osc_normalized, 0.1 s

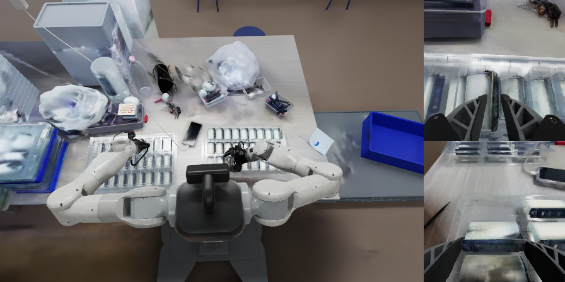R 313 -85 37, 3 77 -64, 100 -4 0, 72. L 417 373 83, 54 -6 -84, 2 -100 9, 18. Camera -164 -14 1232, 46 0 -89, -3 -100 -2

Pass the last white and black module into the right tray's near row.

[0.001, 0.000, -0.003, 0.000, 0.000, 0.000, 0.08, -0.002, -0.004, -0.004, 0.000, 0.000, 0.000, 0.60]
